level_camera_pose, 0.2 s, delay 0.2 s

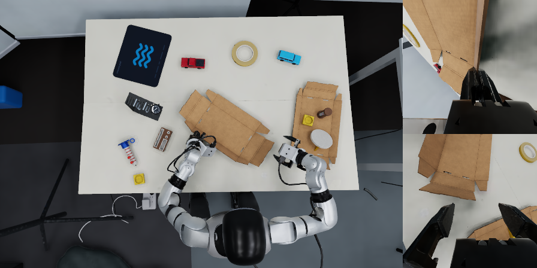R 317 1123 70, -49 76 42, 43 -21 88, 80. L -22 1185 133, 8 80 60, -47 56 -68, 2. Camera 1222, 0 99 11, 100 0 0
R579781268451576542543479588080 L494796283508580560453556432002

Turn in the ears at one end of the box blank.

R563783261452582530538489592080 L495796284498589545446537425000
